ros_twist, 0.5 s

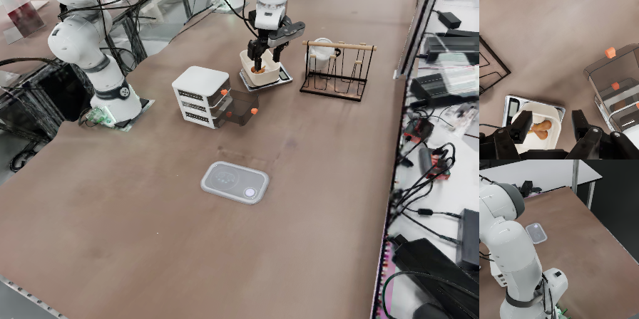R 543 223 162, -16 10 -98, -56 -83 1, 58. Camera 885 -609 708, -35 56 -75, 91 41 -12

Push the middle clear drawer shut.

twist: {linear: {x: 0.052, y: -0.218, z: -0.094}, angular: {x: 0.11, y: 0.20, z: 0.66}}
gripper: {position: 0.045}
